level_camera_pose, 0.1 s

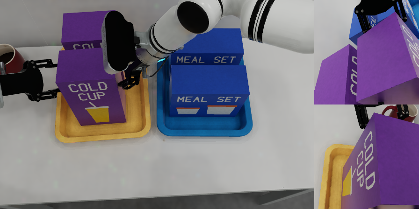R -79 575 353, -44 87 21, -7 -27 96, 50. L -237 582 340, 63 60 49, 8 58 -81, 51. Camera 772, 0 91 42, 100 0 0
R480644338456587521493473596050 L441645335563560549508558419051

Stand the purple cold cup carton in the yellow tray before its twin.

R478644337454586521494473596050 L443646335565559548507558419050
